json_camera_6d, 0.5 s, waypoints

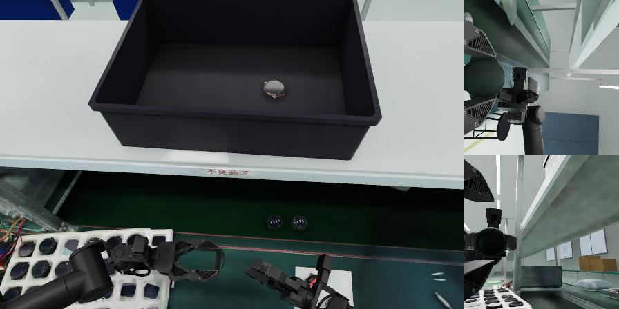R 44 290 761, -87 -48 10, -17 48 86, 76. L -40 279 763, 100 3 -3, -4 83 -55, 56. Camera 1017, -6 -54 -84
{"right": {"position": [0.044, 0.290, 0.761], "rotation": [0.459, -0.734, 0.501, -0.170, 0.481, 0.860], "gripper": 0.076}, "left": {"position": [-0.040, 0.279, 0.763], "rotation": [-0.009, -0.552, -0.834, -0.043, 0.833, -0.551], "gripper": 0.056}}

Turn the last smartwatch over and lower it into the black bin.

{"right": {"position": [0.022, 0.286, 0.755], "rotation": [0.478, -0.670, 0.567, -0.288, 0.490, 0.822], "gripper": 0.076}, "left": {"position": [-0.027, 0.273, 0.742], "rotation": [-0.145, -0.536, -0.832, -0.078, 0.844, -0.530], "gripper": 0.015}}
